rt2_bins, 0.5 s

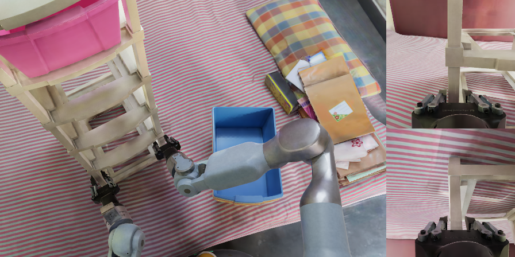R 580 87 118, 76 28 -59, -34 94 1, 33. L 484 316 132, 88 34 -35, 36 -93 0, 30. Camera 106 45 1241, 40 -7 -91, -19 -98 0

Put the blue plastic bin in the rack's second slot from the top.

0 119 127 134 128 127 129 159 128 128 129 128 128 128 171
